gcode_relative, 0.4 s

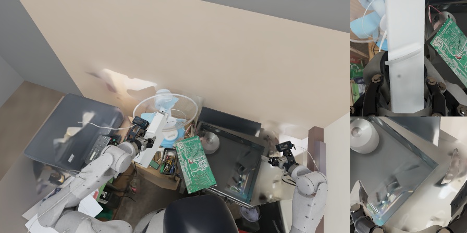R 452 -441 262, 73 33 -60, 38 -92 -5, 126. L 445 188 378, 68 -41 -61, -41 -90 14, 42. Camera 66 57 1293, 48 2 -88, 7 -100 2

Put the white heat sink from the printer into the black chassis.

T2 G91 G1 X3.3 Y-112.1 Z-4.4 A-1.1 B3.0 C-4.4 S0.0
